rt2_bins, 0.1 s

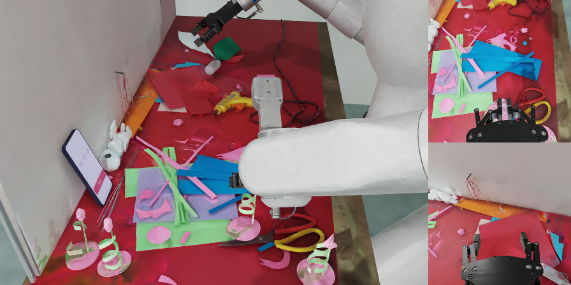R 459 -313 178, 76 25 -59, 29 -96 -3, 71. L 277 222 146, 14 -70 -70, -98 -18 -1, 8. Camera 273 820 661, 10 -80 -59, -99 -13 0

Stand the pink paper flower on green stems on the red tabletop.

0 128 128 128 128 128 128 0 119 141 126 128 128 128 229
